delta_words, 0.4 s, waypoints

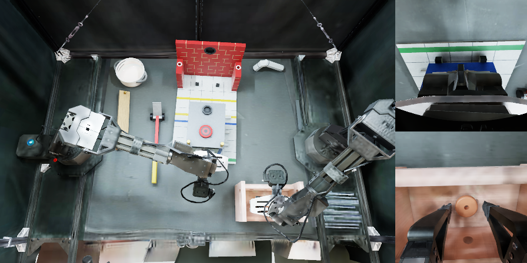R 251 928 59, 2 97 24, 100 -2 -1, 45. L 32 887 221, 2 93 37, -100 -1 8, 9. Camera 965, 1 95 33, 100 -1 0

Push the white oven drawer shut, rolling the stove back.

R right 1 up 32 near 2 tipleft 1 open 1 L right 3 up 8 away 50 tipright 1 close 4
